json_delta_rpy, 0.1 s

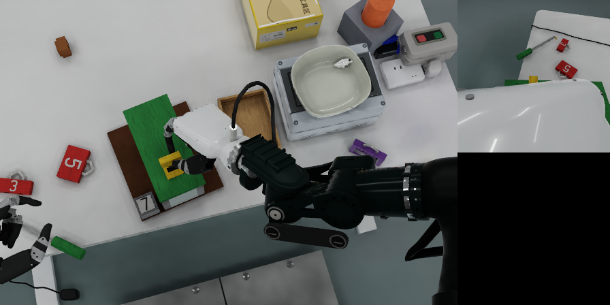R 435 9 218, -9 79 -61, 99 15 5, 10, tips -26 128 157, -33 164 176, -33 125 126, -53 131 115, -72 137 105. L 381 217 260, 25 -96 -15, 88 16 45, 30, tips 29 117 194, 31 184 204, 39 130 153, 60 135 147, 81 139 140. Camera 155 -14 1118, 28 -7 -96, -25 -97 0

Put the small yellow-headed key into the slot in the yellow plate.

{"right": {"position": {"x": -0.3, "y": -0.3, "z": -2.3}, "grip": 0.00}, "left": {"grip": 0.38}}
